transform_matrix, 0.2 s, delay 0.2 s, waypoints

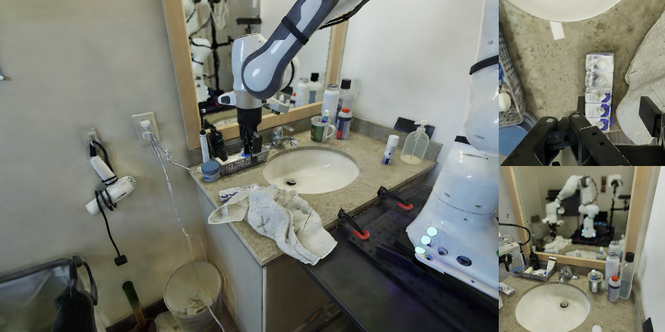R 483 235 141, -1 1 -100, -98 21 1, 56. Camera -103 602 523, 73 -45 -52, -54 -84 -3
matrix: -0.213 -0.977 -0.005 0.483 -0.977 0.213 0.006 0.235 -0.005 0.006 -1.000 0.141; gripper: 0.056

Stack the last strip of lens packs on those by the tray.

done
